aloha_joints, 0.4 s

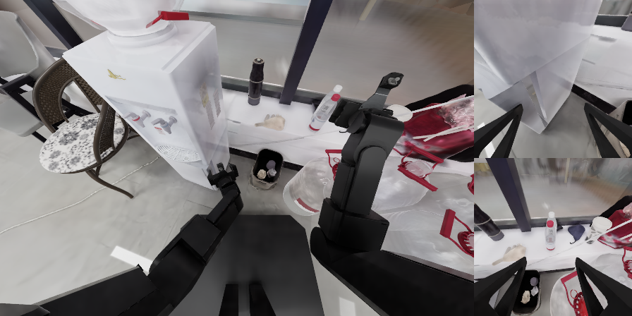R joints -11 5 -10 -118 6 -12 66, 558 -340 684, 83 -37 -42, -40 -91 1, 80. L joints 3 4 -33 63 31 51 17, 516 116 351, 85 37 -36, 41 -91 3, 99. Torso joints 220. Base. Camera 218 24 979, 50 1 -87, 0 -100 0
[0.050, 0.077, -0.582, 1.108, 0.536, 0.897, 0.304, 0.99, -0.187, 0.093, -0.170, -2.068, 0.112, -0.210, 1.148, 0.80, 0.220, 0.000, 0.000, 0.000]

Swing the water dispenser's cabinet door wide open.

[-0.101, -0.013, -0.603, 1.278, 0.519, 0.895, 0.299, 1.00, -0.187, 0.093, -0.170, -2.068, 0.112, -0.210, 1.148, 0.80, 0.220, 0.000, 0.000, 0.000]
